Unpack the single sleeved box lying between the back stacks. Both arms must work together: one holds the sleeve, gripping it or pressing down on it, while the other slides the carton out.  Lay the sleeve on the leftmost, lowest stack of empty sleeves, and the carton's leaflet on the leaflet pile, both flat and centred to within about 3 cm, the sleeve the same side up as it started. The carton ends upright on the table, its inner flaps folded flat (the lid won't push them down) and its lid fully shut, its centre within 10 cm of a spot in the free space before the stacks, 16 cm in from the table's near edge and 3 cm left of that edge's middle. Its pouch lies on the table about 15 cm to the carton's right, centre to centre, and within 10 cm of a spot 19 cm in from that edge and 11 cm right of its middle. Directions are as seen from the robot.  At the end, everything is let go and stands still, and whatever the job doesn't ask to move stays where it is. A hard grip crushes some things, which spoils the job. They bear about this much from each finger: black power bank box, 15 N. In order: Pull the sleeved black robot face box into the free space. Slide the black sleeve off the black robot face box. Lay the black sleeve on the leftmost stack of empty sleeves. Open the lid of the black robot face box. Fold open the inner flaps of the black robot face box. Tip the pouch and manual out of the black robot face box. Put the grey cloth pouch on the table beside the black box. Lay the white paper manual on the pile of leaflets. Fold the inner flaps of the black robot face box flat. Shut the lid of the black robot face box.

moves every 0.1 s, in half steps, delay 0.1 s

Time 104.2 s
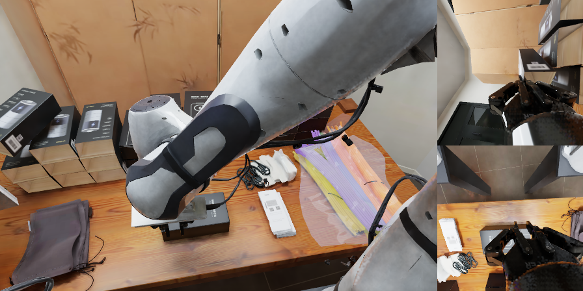C545 R473657334503599486402501483030e553517302 L363611379500485599501599515004e403517270

L452518532500476503514
L461512523501482501500
L479506513501490501500
L480506511499492501491
L477506512499490501486
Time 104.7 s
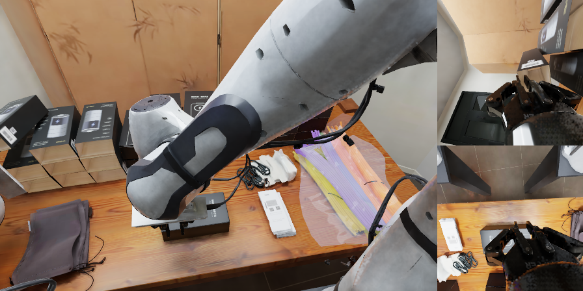C545 R473656334503599486402500483030e553517301 L353614384484485598498599515017e406518284

L477506514500490500489
L483510514501492501500
L485508510501492501500
L485504510500494503500
L486502509499494501496
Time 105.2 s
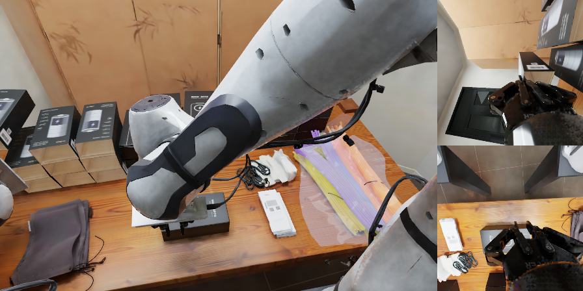C545 R473656334503599487402500483030e553517301 L349616387477485596497599515004e407519290

L483506509499494501514
L490506507
L496504507
L497500503501498501491
L496498501501498501486
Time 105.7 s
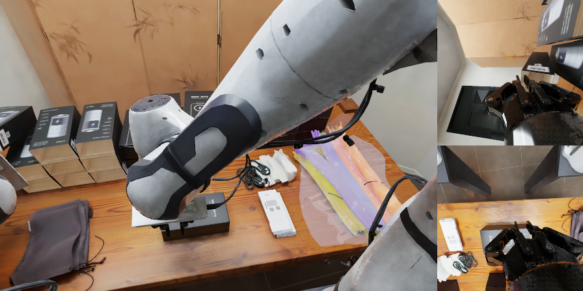C545 R473656334503599487402500483030e553517301 L347617388474486596496599514017e408520292

L499500501500498500489
hold
hold
hold
hold
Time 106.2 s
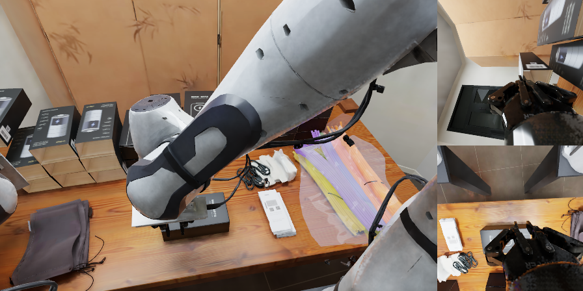C545 R473656334503599486402500483030e553517301 L347617388473486595497599514004e408520292

hold
hold
hold
hold
L507514493500498500496
L515528487500494500514
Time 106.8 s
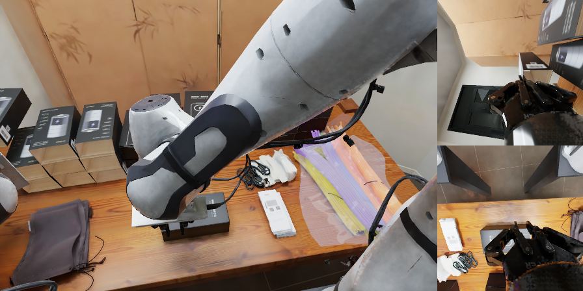C545 R473656334503599486402500483030e553517301 L347617388473486595496599514004e408520293

L524538481501492501500
L524536484501494501500
L520532489500494500491
L517530491500494500486e482510516
L517528497499498499489e466508506
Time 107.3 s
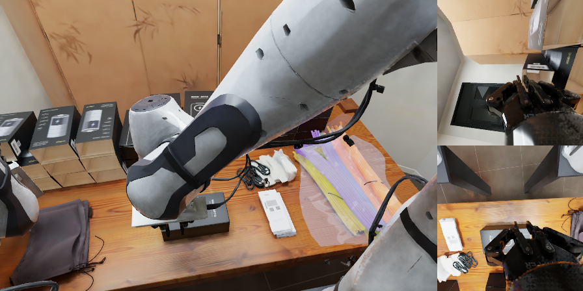C545 R473656334503599486402500483030e553517301 L352626384468486594495599513010e410523300

L511526500
L511524503496500499500
L513524507496500499500
L501514501493500499496
L500510500493500499514
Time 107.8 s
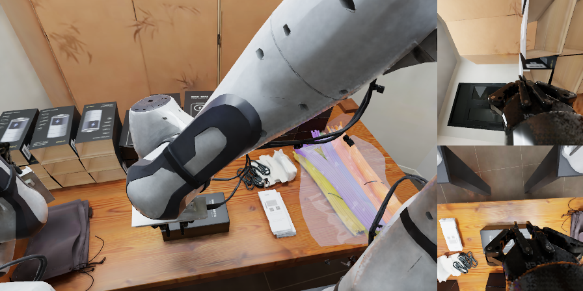C545 R473656334503599486402500483030e553517301 L355632384466490594497599510004e404524301

L500504500496500499521
L501500499500500500521
L501502499500500500511
Le489500494
L511502472499500499500e488492475
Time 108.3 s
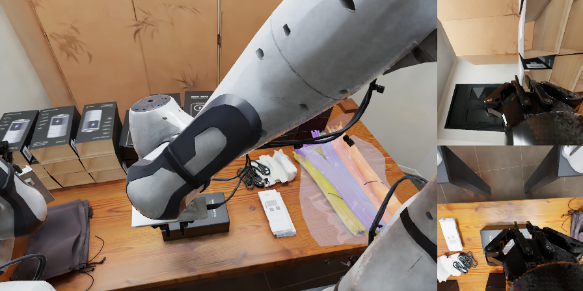C545 R473656334503599486402500483030e553517301 L355633385466492594497600507025e404523299

L516500443496500499500
L528496426494502497500
L528494432494502497500
L535494450493520501476
L546488464493540504476
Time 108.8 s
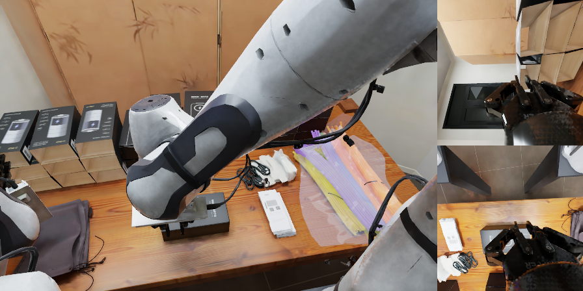C545 R473656334503599486402500483030e553517301 L361634372469497595499600503023e403520289

L544484476493552504479
L545484485493554501490
L551488497492556503500
L549490495492556503500
L552488492492556503500
